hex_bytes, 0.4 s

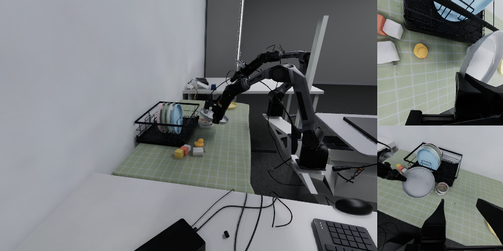R 284 286 1375, -74 67 -1, -11 -10 99, 74. L 143 446 1122, -22 85 48, 24 -43 87, 6. Camera 576, 0 39 92, 100 0 0

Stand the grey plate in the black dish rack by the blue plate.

C396F7A779DE6B56A1782B068775B57B6B00A89FFF
